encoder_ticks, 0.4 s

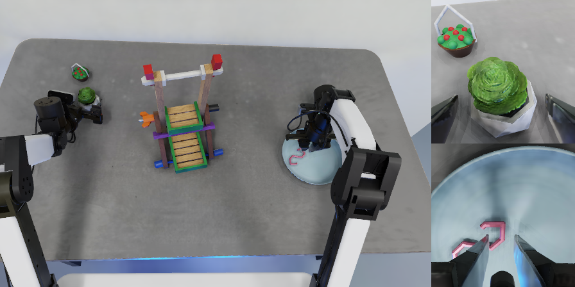R joints -5 129 108 -69 0 -9, 435 -349 28, -4 0 -100, 5 -100 0, 22. L joints 9 128 73 28 17 9, 578 343 30, 87 -15 -47, -17 -99 0, 84. Camera 3 -1 842, 48 -7 -88, -1 -100 8
1990,3516,3282,1266,2046,1950,22,2148,3505,2876,2367,2240,2153,84

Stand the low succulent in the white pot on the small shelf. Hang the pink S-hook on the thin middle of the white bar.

1989,3525,3266,1293,2045,1950,21,2139,3536,2913,2367,2227,2145,79
